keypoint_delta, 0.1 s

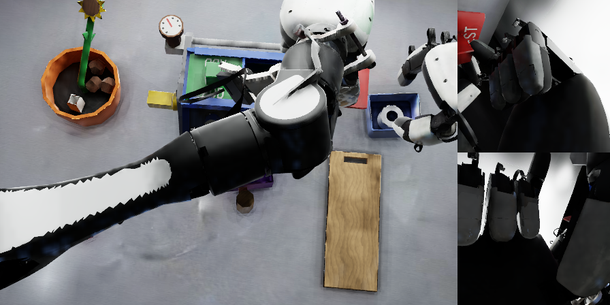R 229 770 289, -75 64 18, -9 17 -98, 41, tips 43 107 69, 46 41 75, 27 74 5, 40 74 -9, 51 73 -27. L 129 681 287, 67 73 -11, 13 3 99, 18, tips 36 -95 68, 35 -49 69, 12 -75 5, 24 -76 -10, 38 -78 -26. Camera 890, 0 96 27, 100 0 0

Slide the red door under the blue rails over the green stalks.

R500500500500501496500499504t500500500i500501500 L499512504497500483502500519t500500500
